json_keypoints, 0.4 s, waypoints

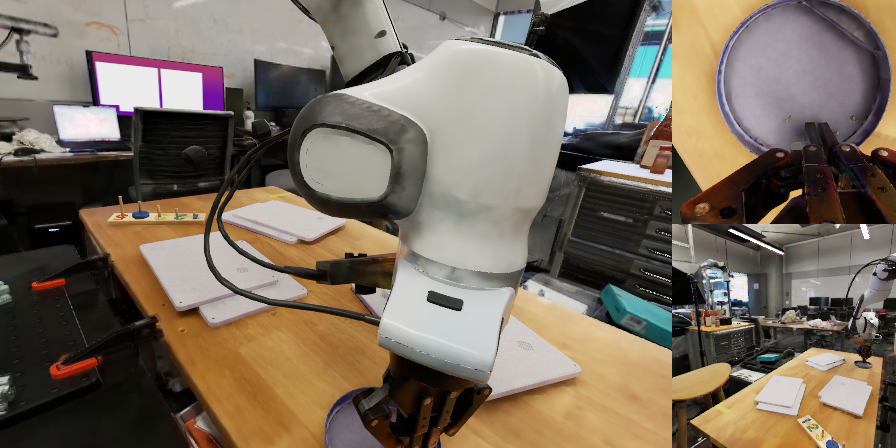R 339 -440 23, -1 1 -100, 92 -39 -2, 2. Camera 107 -541 333, 67 66 -34, 72 -69 8
{"arm": {"points": [340.1, -440.7, 142.6, 328.5, -435.3, 22.7, 348.7, -443.9, 22.4]}}

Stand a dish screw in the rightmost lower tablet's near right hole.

{"arm": {"points": [352.6, -438.5, 165.8, 342.5, -424.9, 46.6, 362.5, -425.4, 46.5]}}
